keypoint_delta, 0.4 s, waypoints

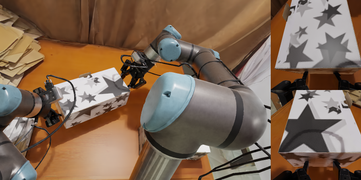R 119 714 558, -48 82 -30, -53 0 85, 53. L -137 712 393, 25 86 44, 51 27 -81, 54. Camera 855, 19 78 59, 97 -24 0

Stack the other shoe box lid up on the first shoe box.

R648424420474499520501499523 L607426487515493488542496492
